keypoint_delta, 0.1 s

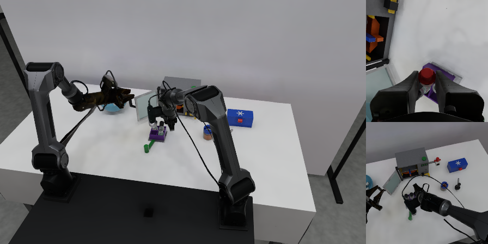R -60 777 918, -2 87 49, 16 48 -86, 21. L -242 688 997, 80 23 56, -54 -16 83, 29. Camera 888, 0 65 76, 100 0 0

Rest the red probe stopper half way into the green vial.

R488491496502494506515490520 L500500500502501496498499504
